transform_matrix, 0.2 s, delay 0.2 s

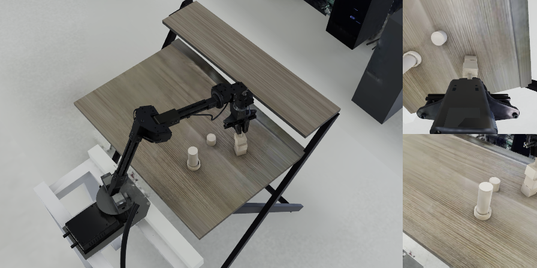R 398 -81 122, -3 -14 -99, 95 -32 1, 7. Camera -183 -590 1283, 35 41 -84, 76 -65 -1
matrix: 0.317 0.948 -0.033 0.398 0.937 -0.319 -0.141 -0.081 -0.144 0.014 -0.989 0.122; gripper: 0.007

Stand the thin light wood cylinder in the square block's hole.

matrix: 0.324 0.946 -0.001 0.395 0.945 -0.324 -0.046 -0.087 -0.044 0.013 -0.999 0.115; gripper: 0.000
